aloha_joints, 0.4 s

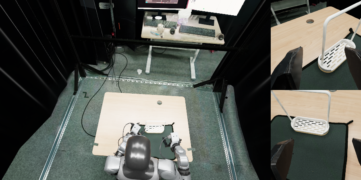R joints 13 -31 -27 -50 45 66 11, 231 -203 212, 76 25 -60, 27 -96 -7, 80. L joints -8 8 -20 -18 2 33 -12, 309 -8 172, 77 -55 -32, -58 -81 0, 56. Camera -122 15 1295, 56 4 -83, 7 -100 1
[-0.139, 0.139, -0.342, -0.321, 0.030, 0.567, -0.206, 0.71, 0.231, -0.537, -0.469, -0.868, 0.780, 1.159, 0.199, 1.00]

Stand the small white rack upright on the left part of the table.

[-0.247, 0.085, -0.353, -0.131, 0.040, 0.499, -0.179, 0.55, 0.231, -0.537, -0.469, -0.868, 0.780, 1.159, 0.199, 1.00]
